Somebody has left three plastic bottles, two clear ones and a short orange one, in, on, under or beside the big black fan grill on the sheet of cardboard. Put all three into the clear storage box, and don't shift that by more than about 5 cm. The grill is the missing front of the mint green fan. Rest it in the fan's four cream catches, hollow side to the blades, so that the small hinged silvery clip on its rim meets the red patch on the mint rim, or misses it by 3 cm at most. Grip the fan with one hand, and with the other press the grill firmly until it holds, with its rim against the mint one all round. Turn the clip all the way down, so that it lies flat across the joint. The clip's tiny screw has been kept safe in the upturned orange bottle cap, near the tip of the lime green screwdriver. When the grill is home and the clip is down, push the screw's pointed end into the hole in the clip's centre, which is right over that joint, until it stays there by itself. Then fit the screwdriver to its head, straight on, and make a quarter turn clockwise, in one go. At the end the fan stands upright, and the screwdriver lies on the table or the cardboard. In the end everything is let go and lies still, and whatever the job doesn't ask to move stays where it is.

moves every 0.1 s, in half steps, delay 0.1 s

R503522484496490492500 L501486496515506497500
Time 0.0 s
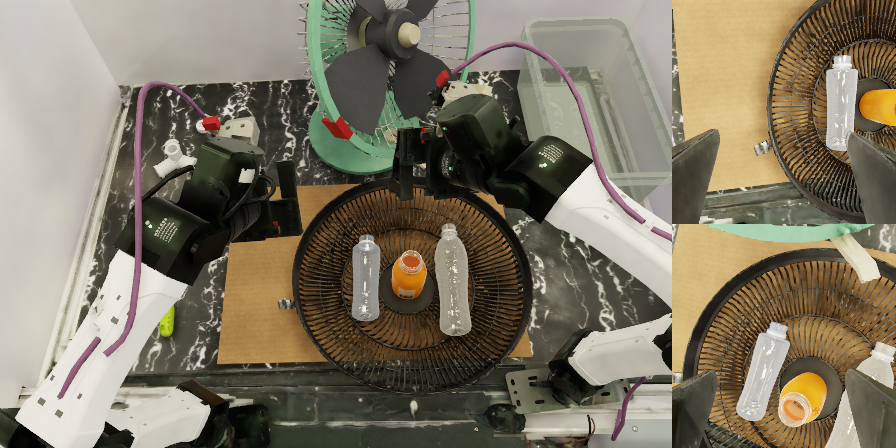C559 R520673371457564564590530531087 L464667354516569570598482495087

R505542465494478482500 L502474491529510496500
R508562449490468474500 L504458488545514492500
R508566439491462470500 L509434492559518491500
R508562437491458470500 L509424502564516490500
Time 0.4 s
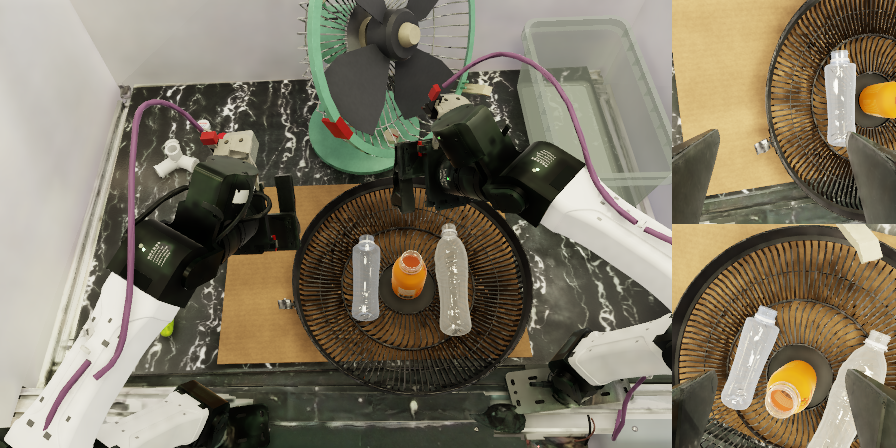C559 R521682367459571557590523537087 L464666349523561576597480487087

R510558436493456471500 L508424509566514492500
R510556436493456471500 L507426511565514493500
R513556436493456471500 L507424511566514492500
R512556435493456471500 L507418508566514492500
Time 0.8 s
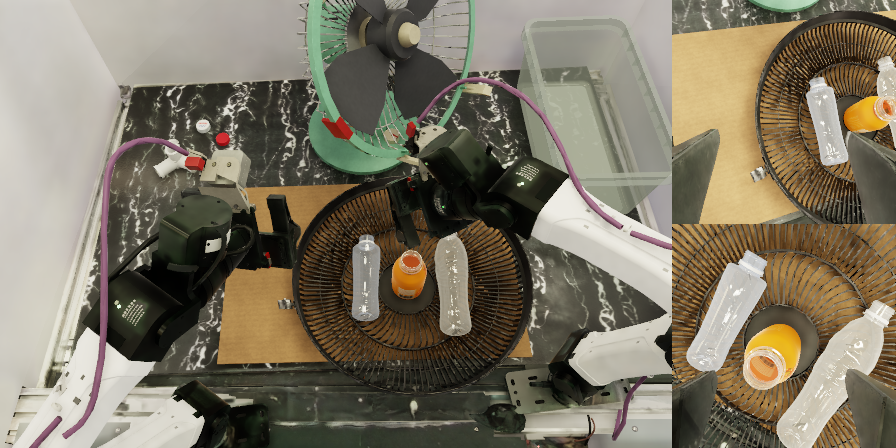C559 R522692358460580545585513552087 L465661347532539586594481473087

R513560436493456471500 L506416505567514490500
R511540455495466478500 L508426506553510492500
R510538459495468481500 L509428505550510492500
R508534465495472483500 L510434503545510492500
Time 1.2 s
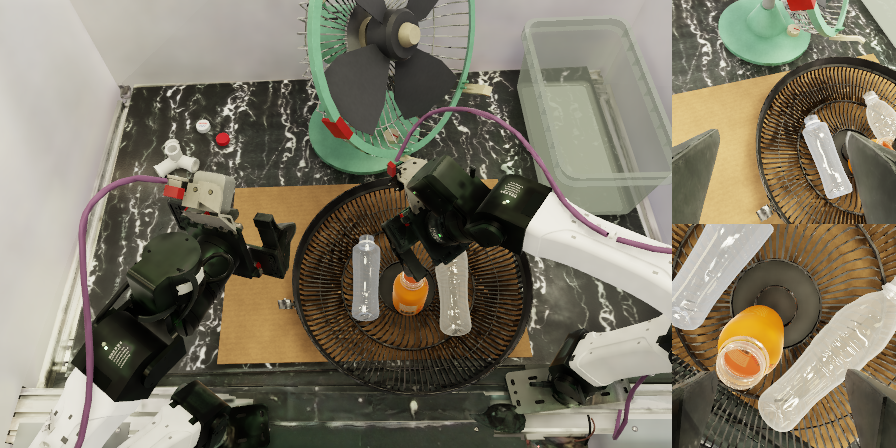C559 R524699351463586536576506565087 L464654346538516591592485464087

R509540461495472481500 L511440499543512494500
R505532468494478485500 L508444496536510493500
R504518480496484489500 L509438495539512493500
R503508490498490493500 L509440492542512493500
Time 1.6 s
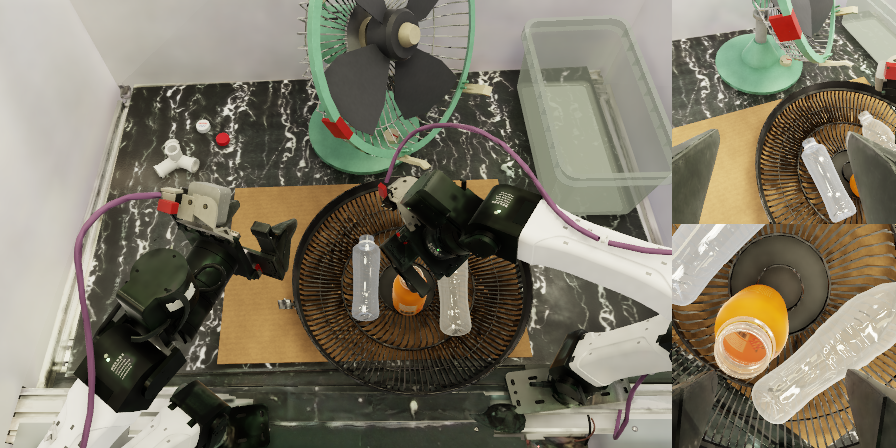C559 R524704347466589530570503571087 L465650345542503591590489459087

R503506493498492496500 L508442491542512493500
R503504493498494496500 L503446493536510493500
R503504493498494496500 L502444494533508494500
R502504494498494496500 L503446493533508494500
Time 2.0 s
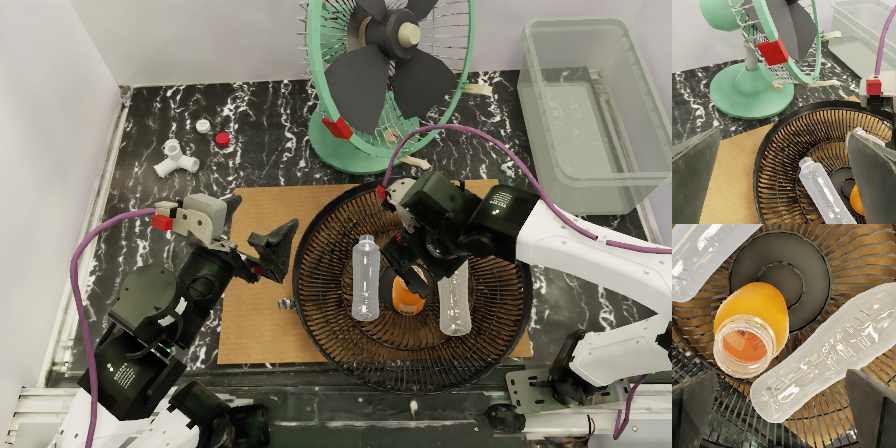C559 R525704347466589530569502572087 L466647344546491588588492453087

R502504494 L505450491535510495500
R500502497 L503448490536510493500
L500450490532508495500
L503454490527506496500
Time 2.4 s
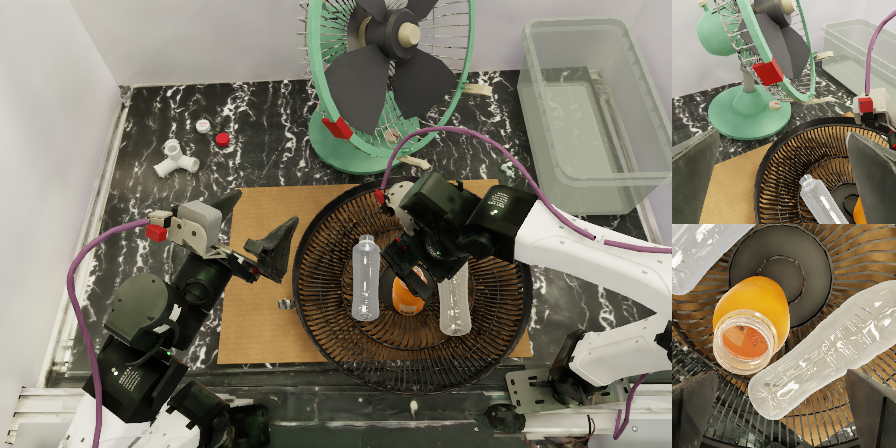C559 R525705346467590528567502574087 L466645343549481585586496450087

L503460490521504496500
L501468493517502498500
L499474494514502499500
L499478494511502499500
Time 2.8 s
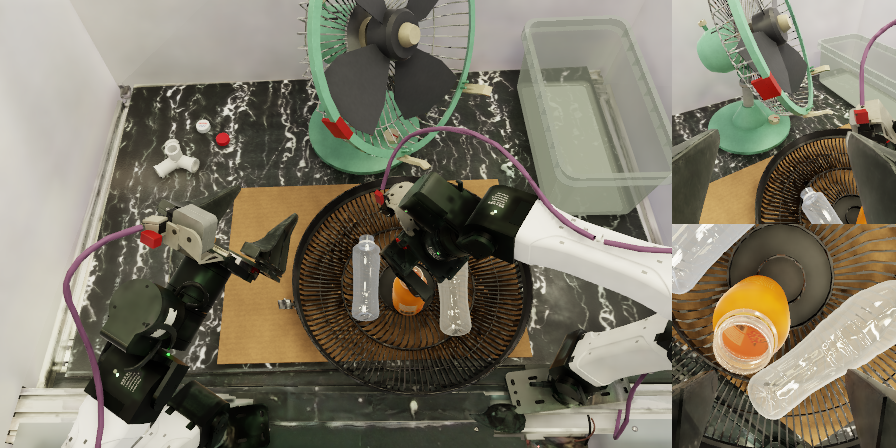C559 R525705346467590528567502574087 L467643343550477584586497449087

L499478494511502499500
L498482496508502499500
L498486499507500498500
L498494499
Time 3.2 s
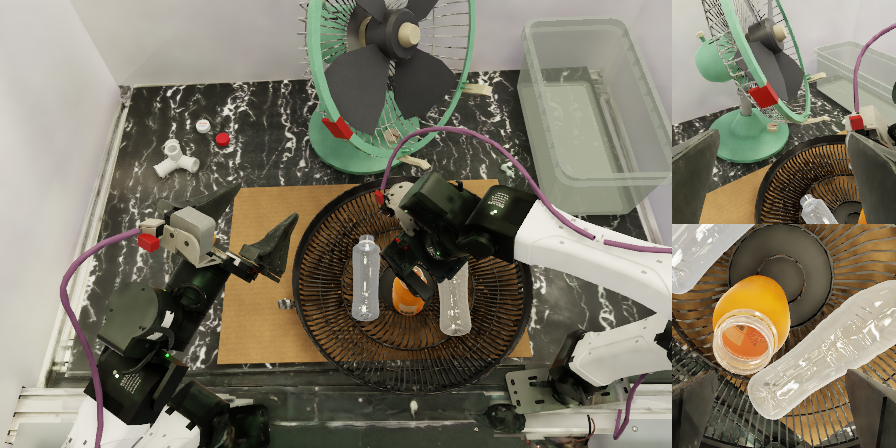C559 R525705346467590528567502574087 L467640342551473582585499447087

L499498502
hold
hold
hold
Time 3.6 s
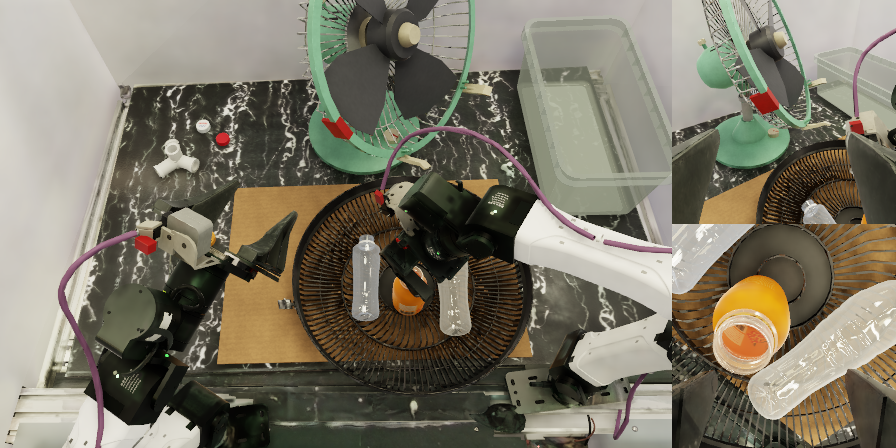C559 R525705346467590528567502574087 L467639342550472582585499447087

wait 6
R490502477502516501500
R482506455502532501500
R477526458502536501500
R484546479500538500500
R493568515501532498500
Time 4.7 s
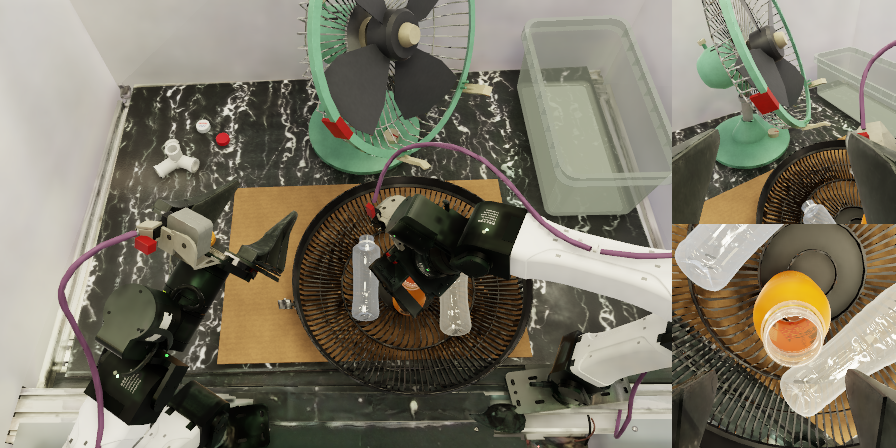C559 R520706338467590529572504569087 L467639342550472582585499447087

R488582534504524498500
R483574540504516501500
R480560540507512503500
R487534536508510506500
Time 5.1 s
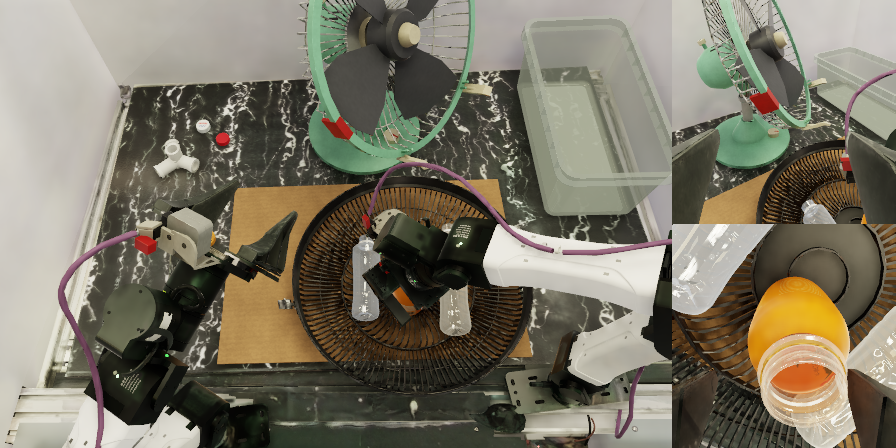C559 R518718340473592529577502564087 L467639342550472582585499447087

R493516528508508506500
R501506521507508503500
R506504518506506502500
R509506515504506501460
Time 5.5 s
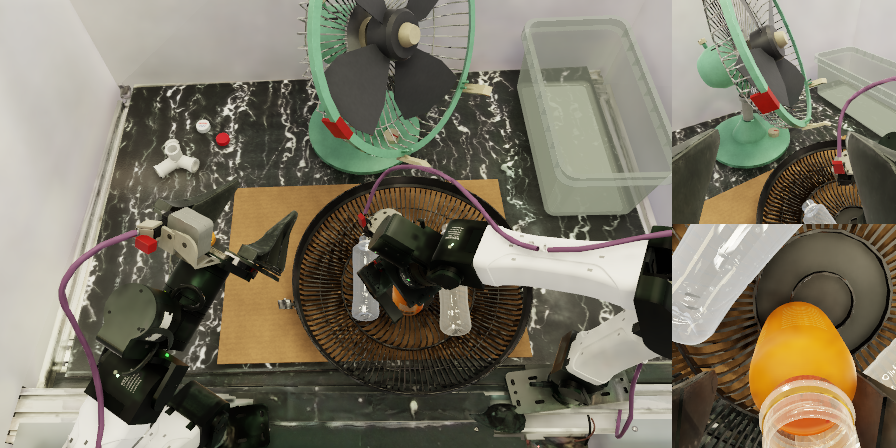C559 R516719342470590531577503564087 L467640342550472582585499447087

R511506514504506498460
R511504512504506498460
R508502509504504498460
R506502505503504500460
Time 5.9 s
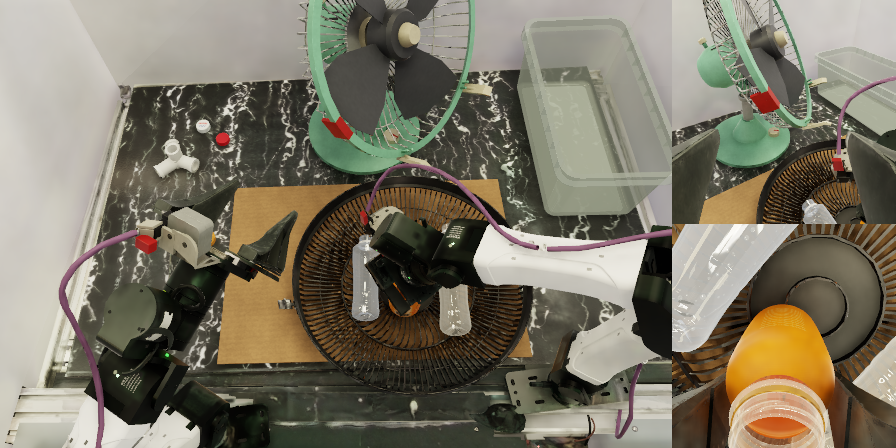C559 R517720343471590533578503562058 L467640342550472582585499447087

R506502502501502498460
R504480501
R506460499
R506438499
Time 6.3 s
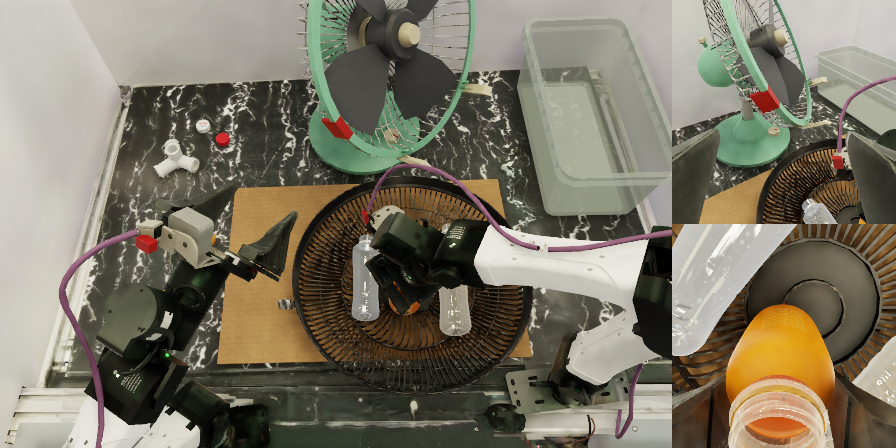C559 R517720344472590534579502562058 L467640342550472582585499447087

R501418498
R492424501
R493442499
R498466496
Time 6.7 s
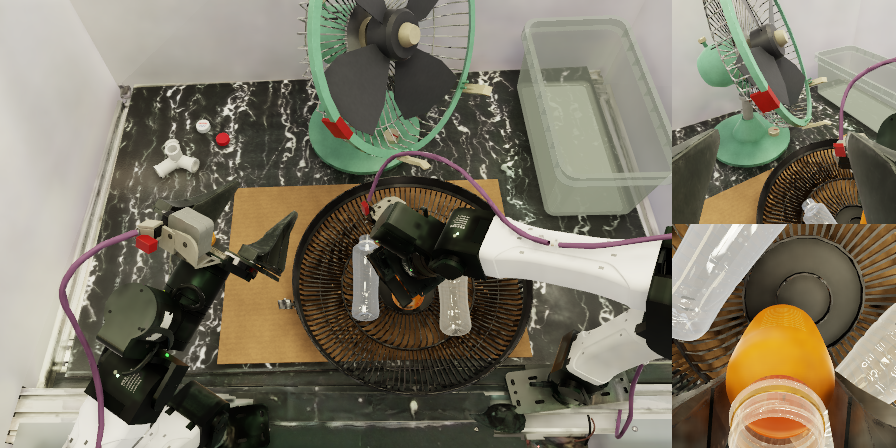C559 R518713344473590534579501561058 L467640342550472582585499447087

R498476496
R491474498
R490474500
R489474501501498506490
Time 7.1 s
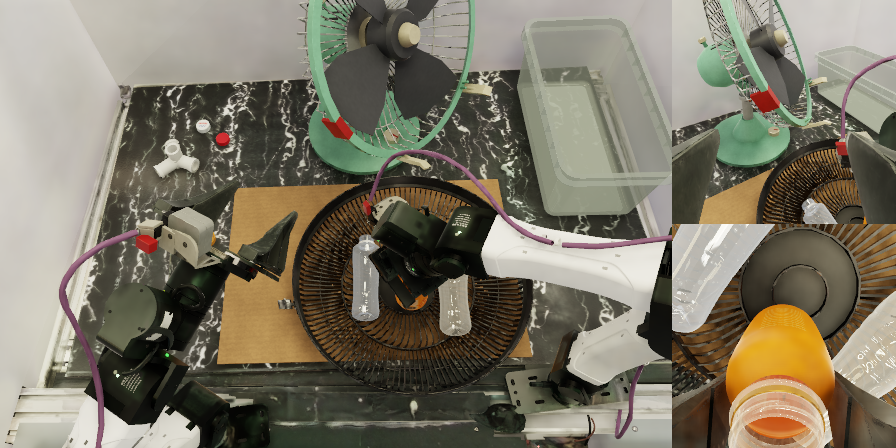C559 R519712344474591533579500561058 L467640342550472582585499447087

R489480501501498506490
R494490498
R497498497
R498502496
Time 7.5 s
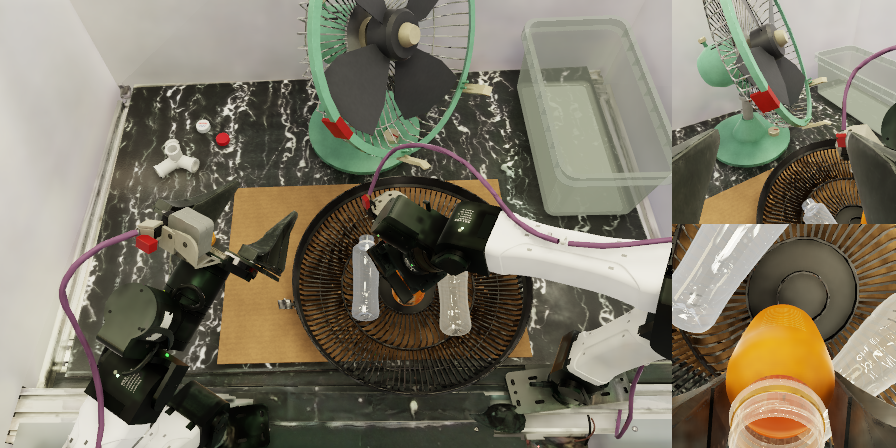C559 R518709344472590534579501561058 L467640342550472582585499447087

R498502496
R497502497
hold
hold
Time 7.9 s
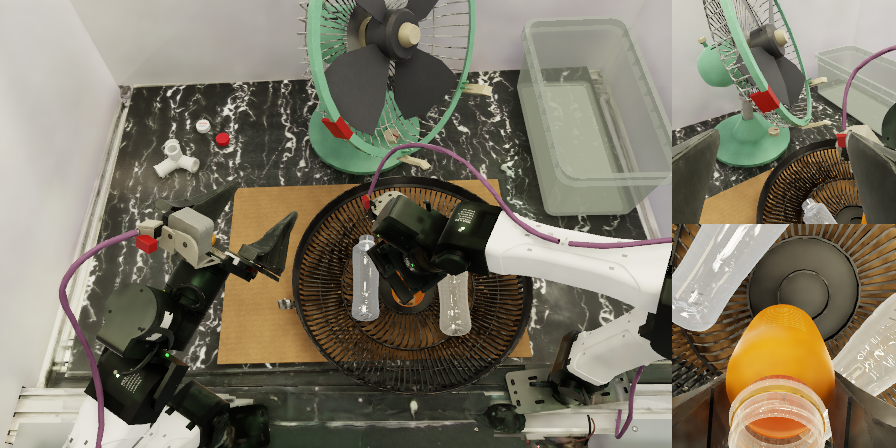C559 R518710344472590534579502561058 L467640342550472582585499447087

hold
hold
R524472522502508501490
R549442545503514503490
R575418566503520503490
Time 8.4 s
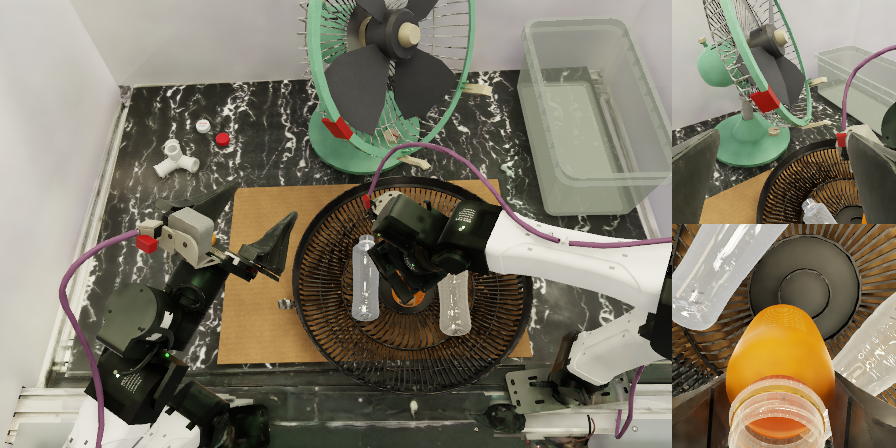C559 R520708346473590534581502559058 L467640342550472582585499447087

R591406571506518502490
R600416563504516498490
R605430554502512494490
R597446545498508493490
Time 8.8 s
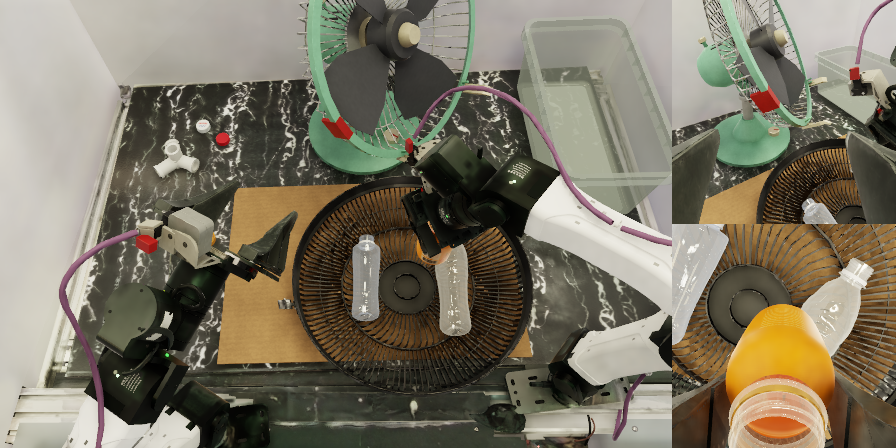C559 R533692359474587542589504546058 L467640342550472582585499447087

R586456536498506493490
R576460530498504496490
R571464529498502496490
R570462534500504497490
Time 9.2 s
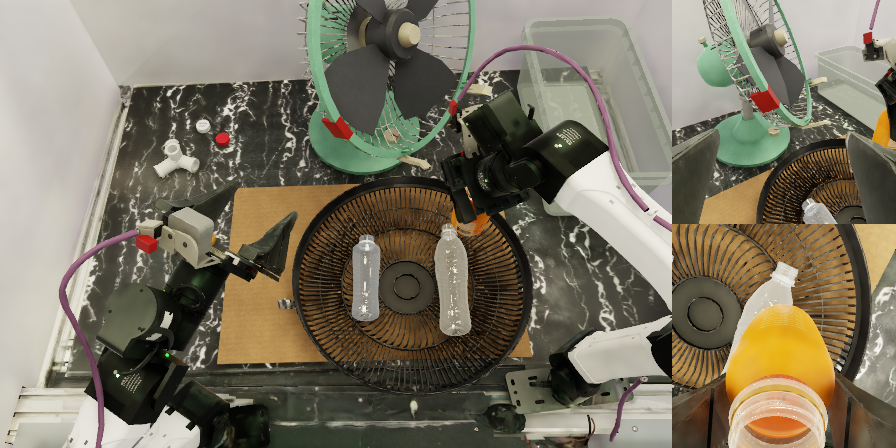C559 R547685367479587545593502538058 L467640342550472582585499447087

R571462537500504497490
R569466538500504497490
R568474540497504497490
R568478540495504496490
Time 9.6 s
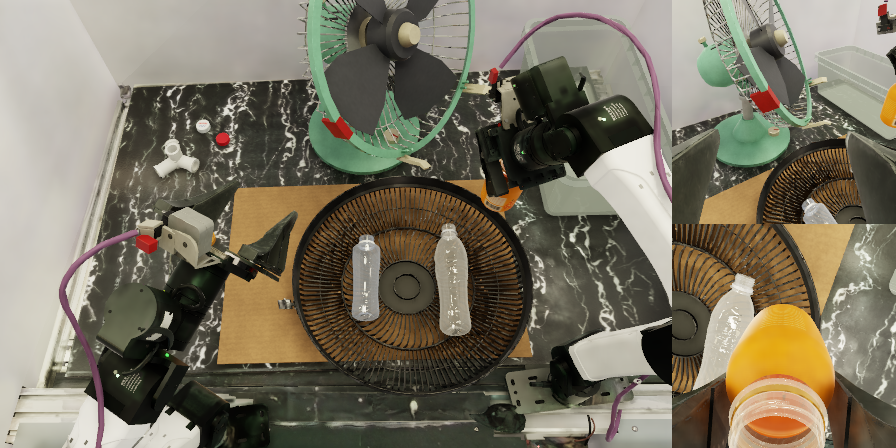C559 R559677373483585549595502530058 L467640342550472582585499447087

R568480540497504497490
R567478541497504497490
R567478541497504500490
R568482543497504500490
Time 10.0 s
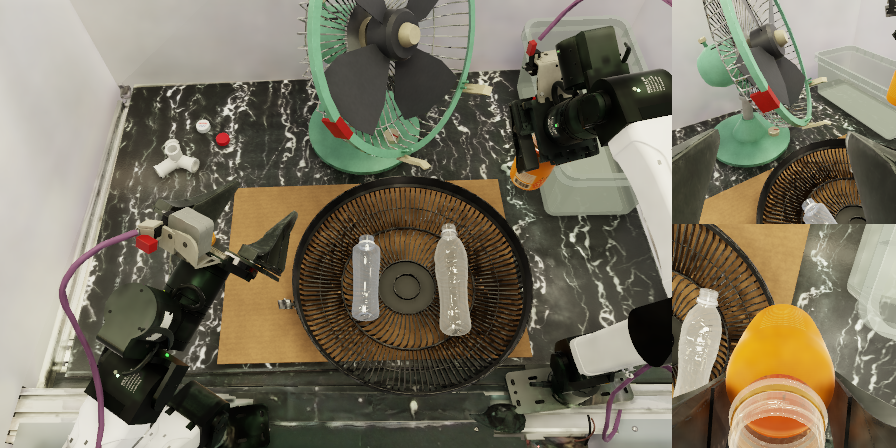C559 R571672380487585551597501523058 L467640342550472582585499447087

R570486544497504500490
R570490541497504500490
R570494544497504500490
R572498545497504500490
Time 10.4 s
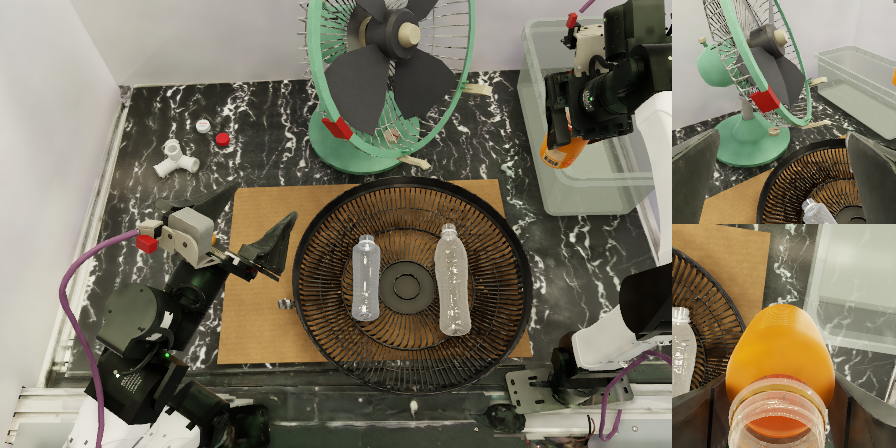C559 R583668387491584553599501516058 L467640342550472582585499447087

R572502545499504502490
R573506546499504502490
R573508546499506502490
R569508545499504502490
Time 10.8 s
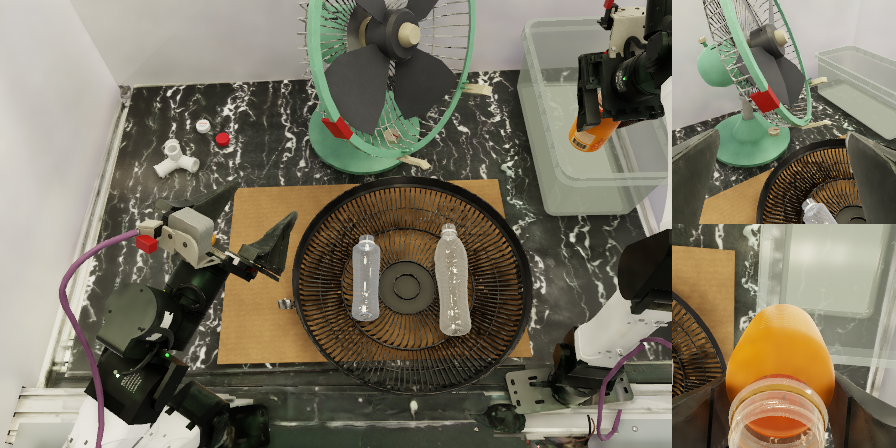C559 R596667394495584554600501509058 L467640342550472582585499447087

R548510536
R537512530499500502490
R531512525499500504490
R531508525
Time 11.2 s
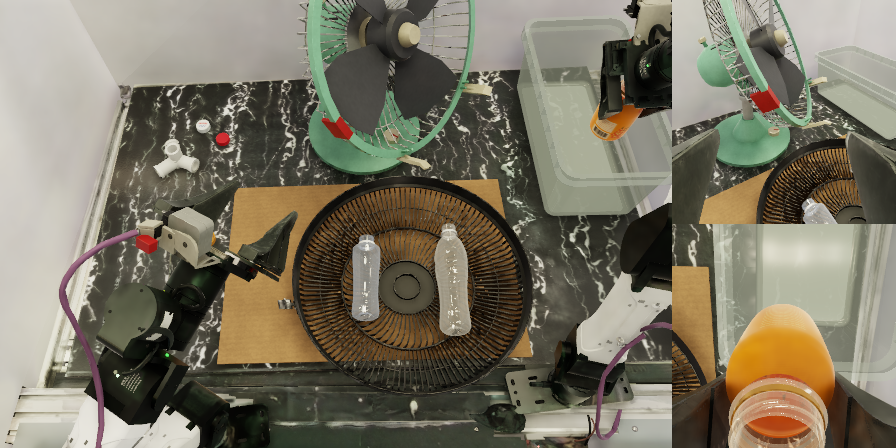C559 R604667398497584554600501505058 L467640342550472582585499447087

R531510525500500503490
R525512520
R516514518499498502490
R515510517
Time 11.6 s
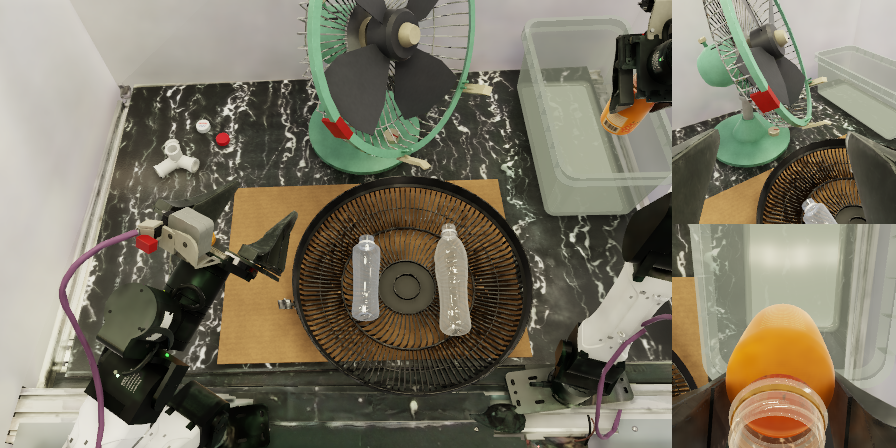C559 R609668401498584555600501503058 L467640342550472582585499447087

R515510517499498502490
R517510517499500502490
R516512515
R510512513
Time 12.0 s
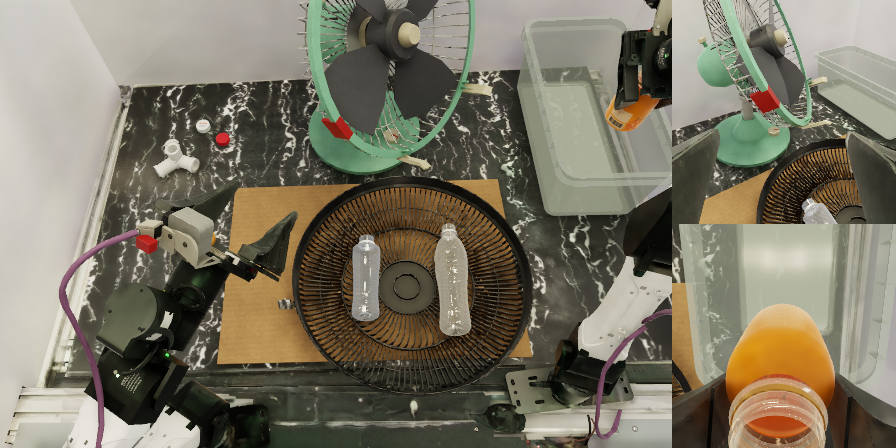C559 R611667402499583555600501501058 L467640342550472582585499447087

R507512511
R501512508
R501512506
R502512507
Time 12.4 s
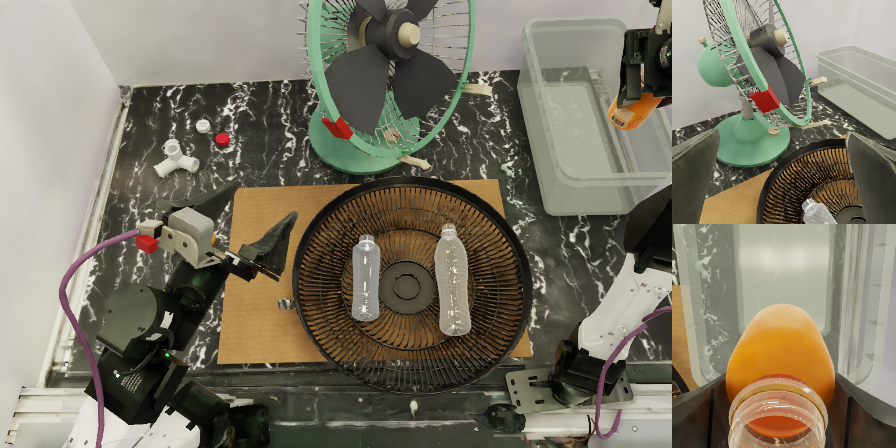C559 R612667403499583555600501501058 L467640342550472582585499447087

R502512507
R501512506
R501508506
R497504503
hold
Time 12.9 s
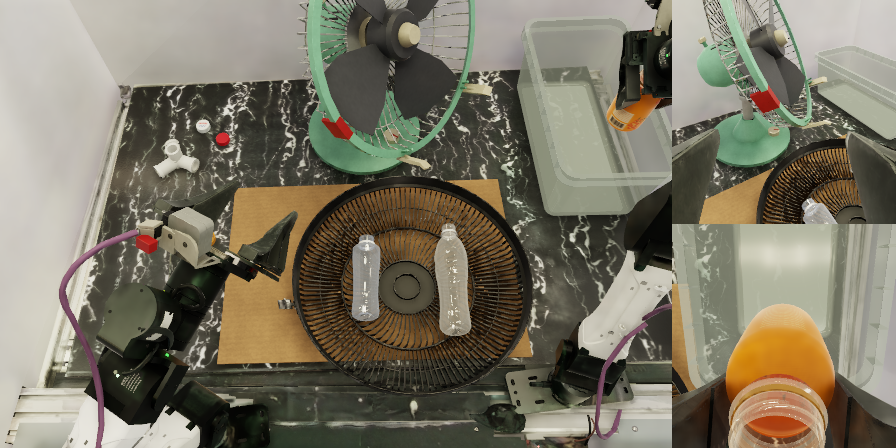C559 R612669403498584554600501502058 L467640342550472582585499447087

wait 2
R502528507494500501490
R503558513486500501490
R505584517482500501490
R505608519477500500490
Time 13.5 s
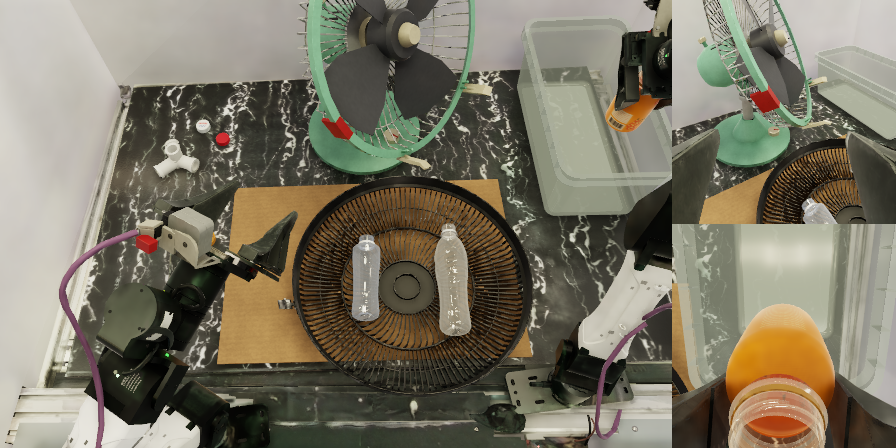C559 R612673404496585552600503502058 L467640342550472582585499447087

R506616518478500498490
R509604518483500496490
R505600517489500494490
R503600515495500493490
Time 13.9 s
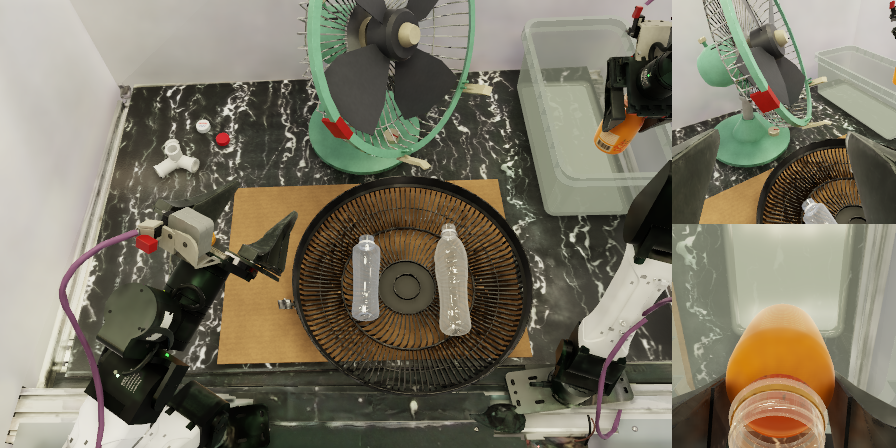C559 R613688405495591542600505501058 L467640342550472582585499447087

R501602511498500493490
R501594511501500493490
R503576515508500491490
R502562517510500490490
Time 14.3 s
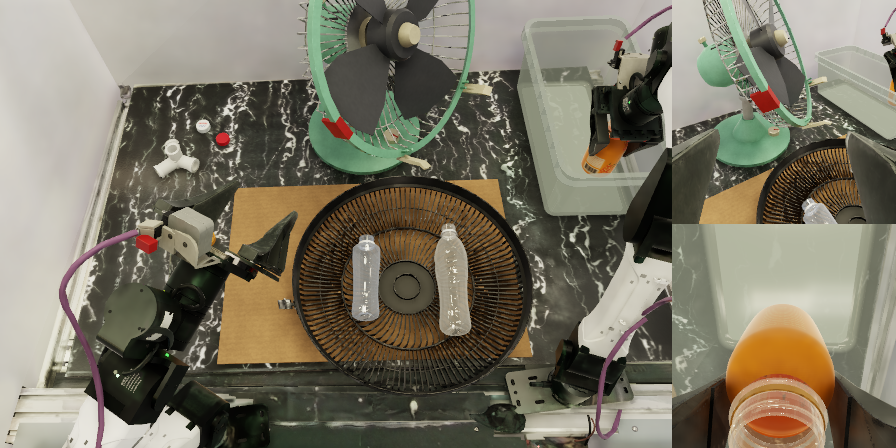C559 R613706405494593537600506501058 L467640342550472582585499447087

R500542513510500490490
R500528513509500492490
R498520512508500491490
R497522507506500492490
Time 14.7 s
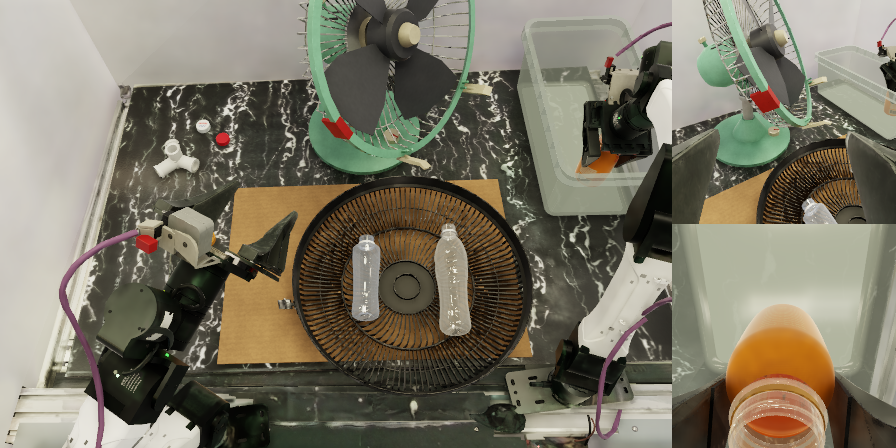C559 R614713406495592540600505501058 L467640342550472582585499447087

R496524502503500493490
R494524498502500494490
R496520499502500494490
R494520498
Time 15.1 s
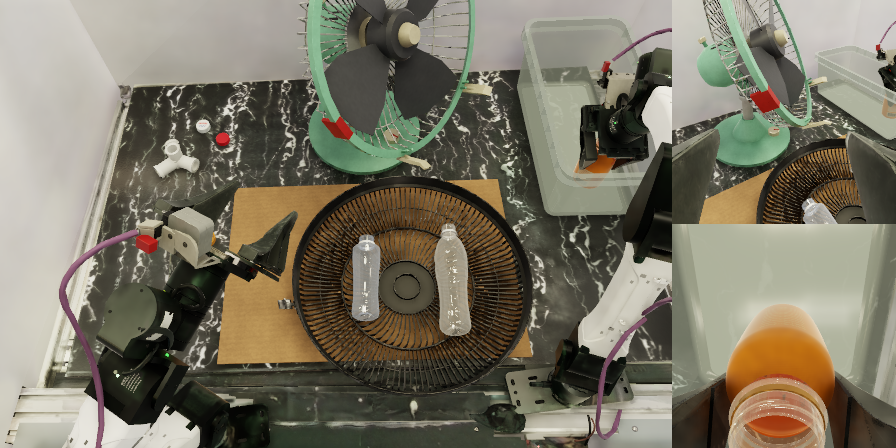C559 R614717407495591541600505502058 L467640342550472582585499447087

R495520496
R495520496
R494516495
R494510495
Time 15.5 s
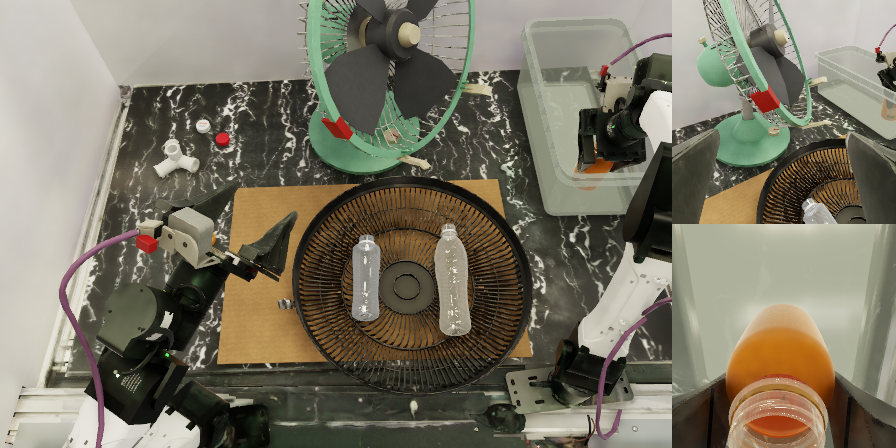C559 R614719407496591542600504502058 L467640342550472582585499447087

R494508495
R493508492
R493508492
R493508492
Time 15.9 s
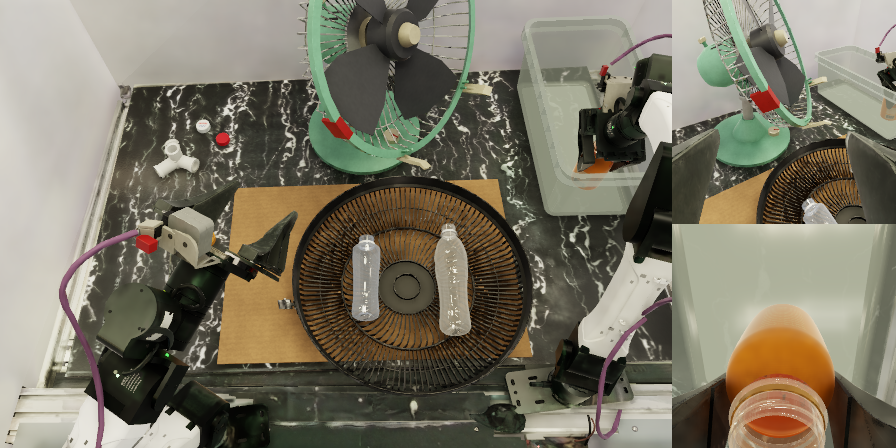C559 R614719408496591542600504502058 L467640342550472582585499447087

R493506492
R497500495
R500496497
R503492500
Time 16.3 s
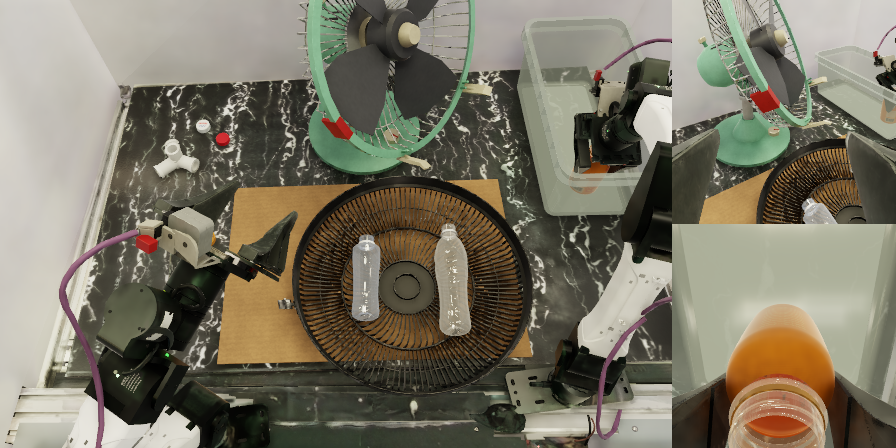C559 R613721406497592540600503502058 L467640342550472582585499447087

R502490501
R500490503
R500492503
R500494500
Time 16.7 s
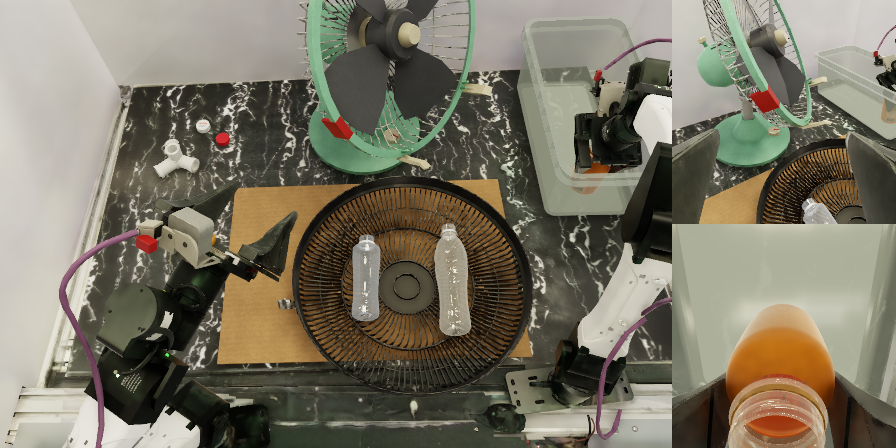C559 R613721406497591541600502502058 L467640342550472582585499447087

hold
hold
hold
hold
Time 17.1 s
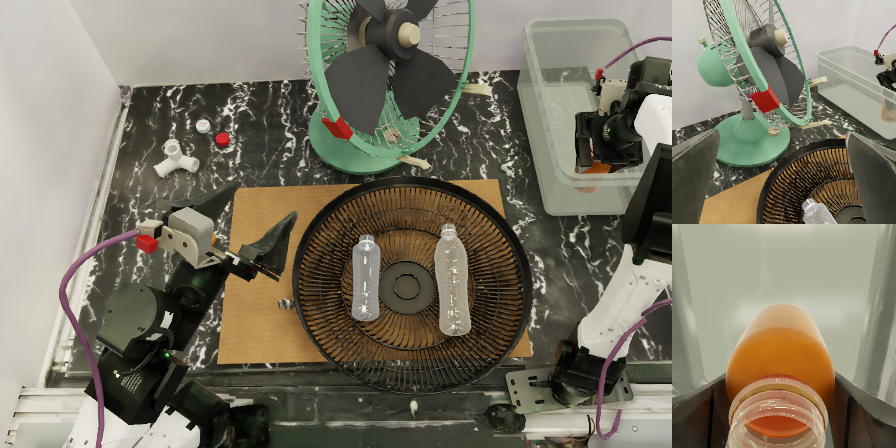C559 R613720407498591541600502502058 L467640342550472582585499447087

hold
R500502500499500502522
R500502500499500502522
R500502500499500502521
hold
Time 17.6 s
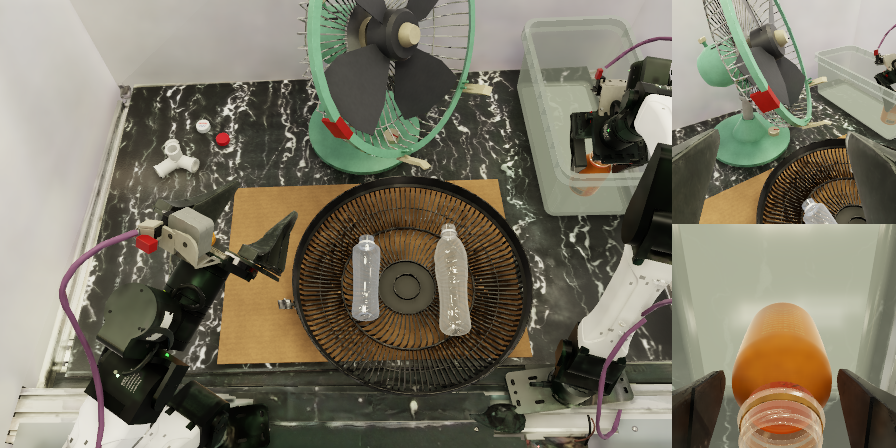C559 R613720407498591541600502502078 L467640342550472582585499447087

hold
hold
hold
R500454500
R498408499
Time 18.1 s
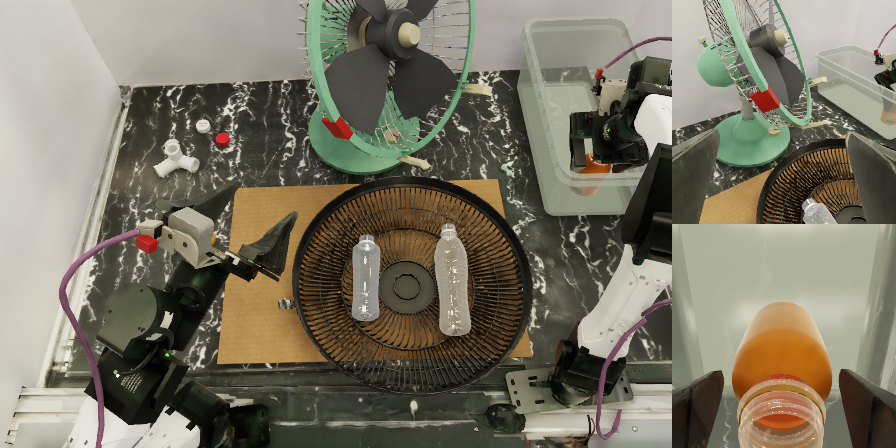C559 R613720406497591541600502502078 L467640342550472582585499447087

R499364502
R498342499
R494344485499500502500
R490354471495500503500
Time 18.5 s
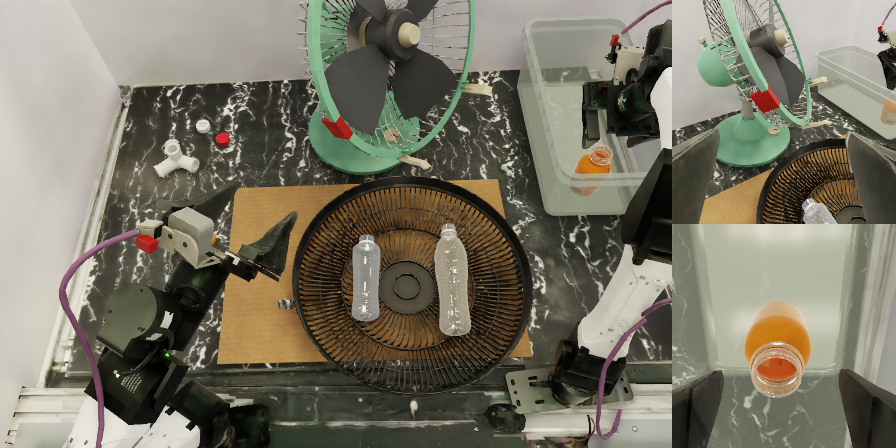C559 R615696411499588547600500502078 L467640342550472582585499447087

R469392452493500505500
R451426437492500507500
R431482421488502508500
R419496419492502507500
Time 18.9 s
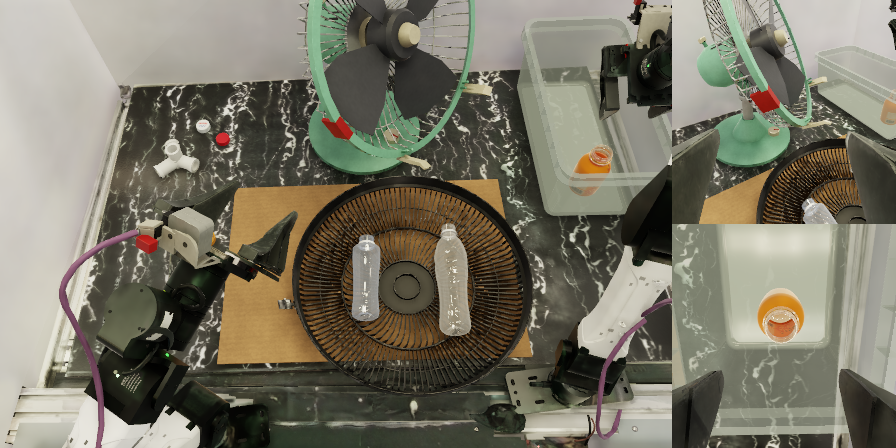C559 R611680405499588548600500501078 L467640342550472582585499447087

R415502418
R442500448
R453504459503504497500
R454512465504506495500
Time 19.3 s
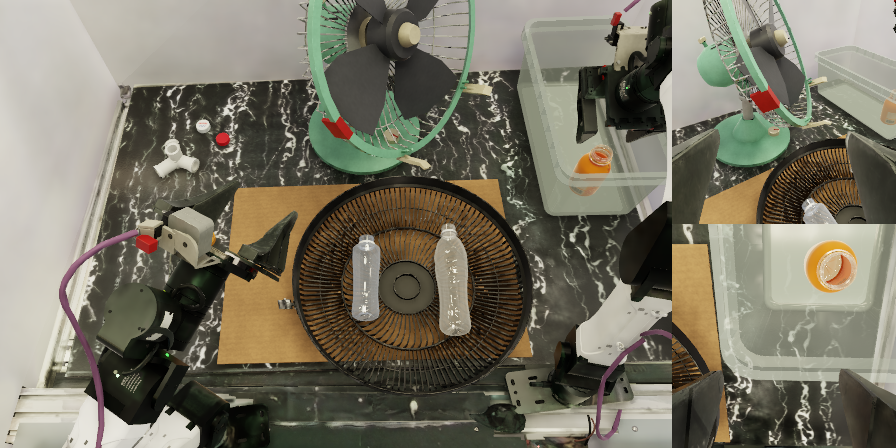C559 R599678393496588547600503503078 L467640342550472582585499447087

R443522453501506496500
R454512465504506495500
R457508468507508495500
R457512468507508495500
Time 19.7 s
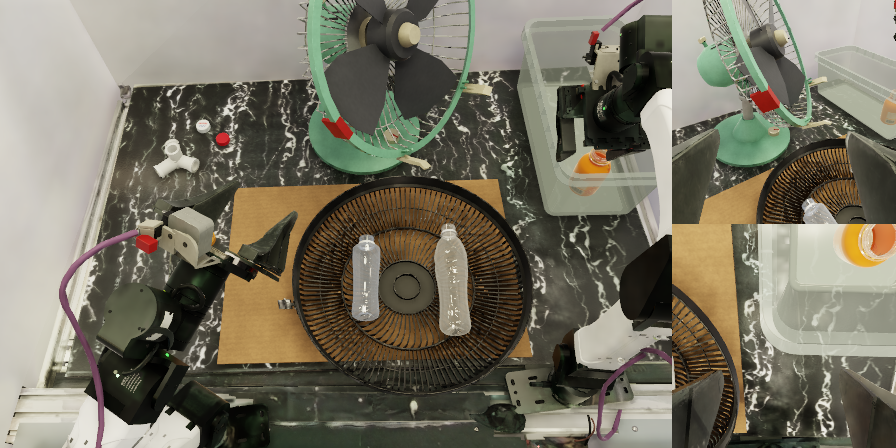C559 R590680386496588547600503502078 L467640342550472582585499447087

R444526457504508495500
R457520468503506497500
R457520470505508497500
R457526470505510497500
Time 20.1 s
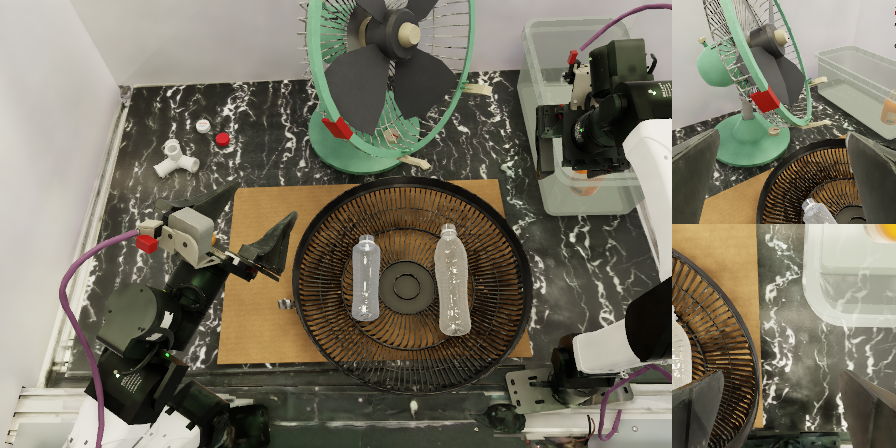C559 R581682378496587548600503502078 L467640342550472582585499447087

R445538460504510495500
R454530471504508495500
R459526474505512497500
R459530477505514497500
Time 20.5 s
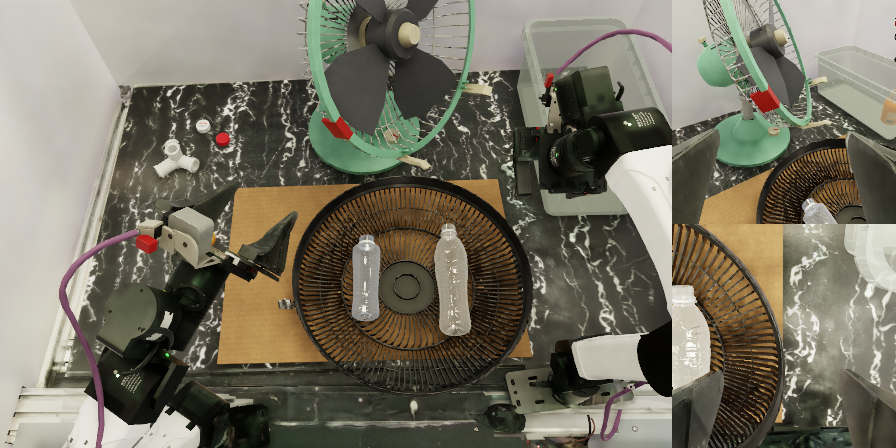C559 R572686371496587549600504502078 L467640342550472582585499447087

R447542467504512495500
R459534474504510495500
R460532476505512497500
R460534476507514495500
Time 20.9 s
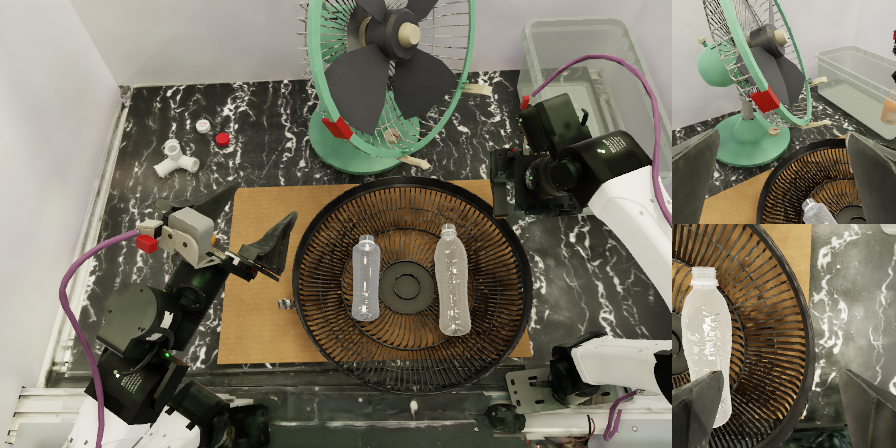C559 R563690365496587549600504502078 L467640342550472582585499447087

R448542466507512495500
R459536474505510494500
R462534477507514495500
R461534479508516496500
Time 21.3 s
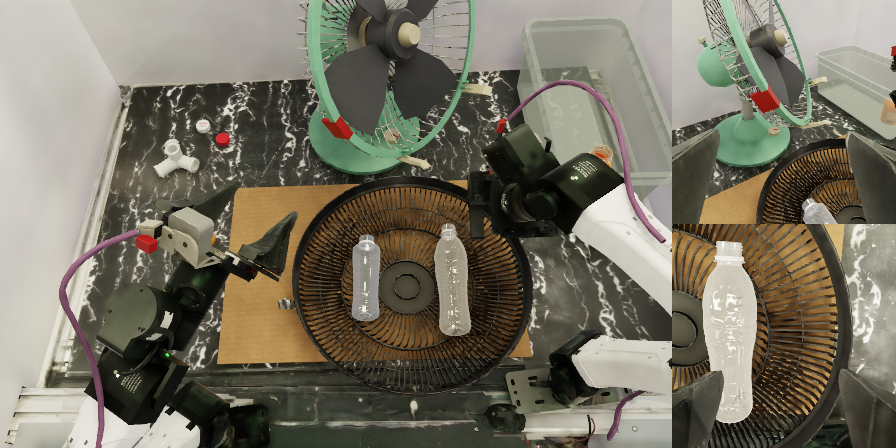C559 R554695358496587549600504502078 L467640342550472582585499447087

R454540471507514495500
R460536476507512495500
R471532485507516495500
R478532490508516493500
